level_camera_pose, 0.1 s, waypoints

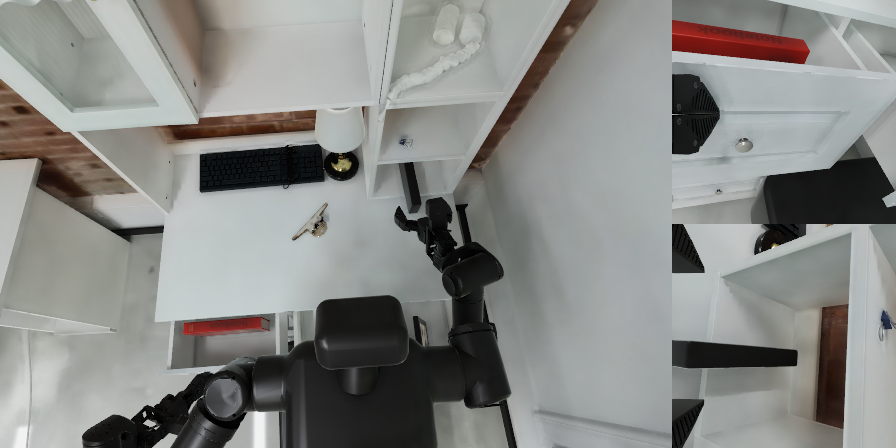R 227 1069 486, -18 57 80, 98 1 21, 108. L -422 1265 -17, 38 68 62, 5 66 -75, 0. Camera 1199, -2 93 36, 100 2 0
R557767371482557580598501521108 L394816246538568562505566425000

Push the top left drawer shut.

L395816255540569560505564423000
